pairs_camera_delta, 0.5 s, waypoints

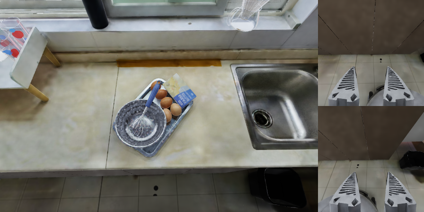R 245 591 554, -4 -7 100, 100 -1 4, 113. L -207 601 561, 0 -9 100, 100 -1 0, 115. Base. Camera 560, 0 -46 -89

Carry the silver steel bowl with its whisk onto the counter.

R: position x=-37 y=-56 z=-79 rotation rx=-1.3 ry=-11.9 rz=-2.2 grip=-26 | L: position x=+13 y=-35 z=-58 rotation rx=+3.6 ry=+7.2 rz=-5.3 grip=-23
